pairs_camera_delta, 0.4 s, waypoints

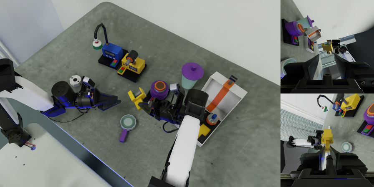R 7 42 694, -81 -19 56, 48 34 81, 12. L -88 24 730, 99 -2 -11, -11 -28 -95, 51. Camera 821, 0 -50 -87

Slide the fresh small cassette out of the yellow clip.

R: position x=+1 y=+36 z=-2 rotation rx=+21.9 ry=+18.0 rz=-39.9 grip=-12 | L: position x=+3 y=+16 z=-5 rotation rx=+40.9 ry=+15.1 rz=+7.7 grip=-12
